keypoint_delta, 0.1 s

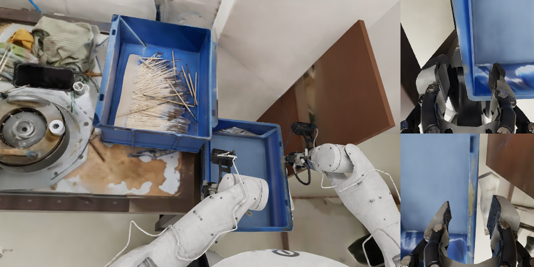R 543 876 313, -4 95 30, 100 4 2, 53. L 259 880 184, -1 98 20, 99 3 -10, 53. Camera 850, 22 89 39, 97 -24 0

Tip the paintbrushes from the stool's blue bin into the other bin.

R501500499497501500506501500 L501500499504501498495501499
